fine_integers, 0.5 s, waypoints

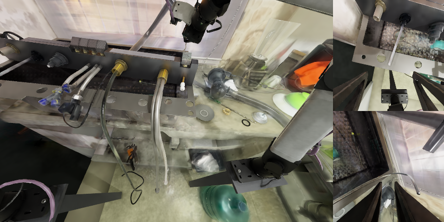R 468 -176 313, 73 7 -67, 63 -43 64, 25. L 271 442 314, 45 -1 -89, 1 -100 2, 90. Camera -17 -15 463, 59 -13 -80, -13 -99 6
46753,-17573,31273,21595,14068,10082,2512,27092,44198,31355,30443,238,7226,8960

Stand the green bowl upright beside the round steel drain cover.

43194,-36617,28510,21657,11290,7984,2568,27089,44198,31361,30442,237,7228,8960
